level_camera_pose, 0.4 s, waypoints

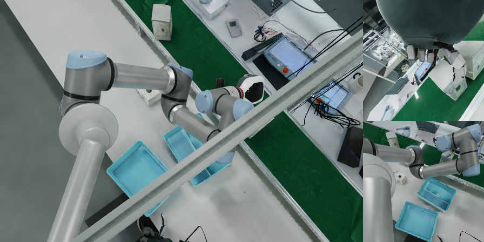R -145 1381 -103, -22 -3 97, -97 -7 -23, 96, tips 39 54 200, 47 167 207, 32 113 125, 3 132 142, -23 143 118. L 268 1149 447, -12 98 18, 81 -1 59, 89, tips -28 64 201, -35 167 209, -19 114 125, -3 124 104, 16 127 84. Camera 1516, 0 96 27, 100 0 0
R464845224478497597403493477096t500500500i500500500m500500500r500500500l500500500 L567787362488598518581499559089t500500500i500500500m500500500r500500500l500500500

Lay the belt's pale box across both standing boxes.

L567776362488598518580499559096t500501500
